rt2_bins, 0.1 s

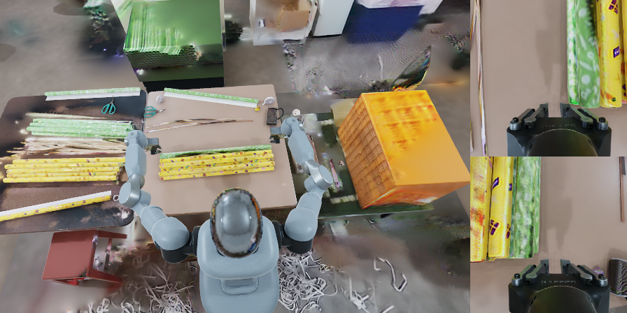R 681 -262 25, 29 24 -93, 95 3 30, 20. L 659 453 25, 30 -15 -94, -95 -2 -30, 20. Camera -141 5 1435, 45 -2 -89, -7 -100 -1

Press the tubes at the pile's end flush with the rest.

0 129 133 128 128 128 128 205 130 122 129 128 128 128 205
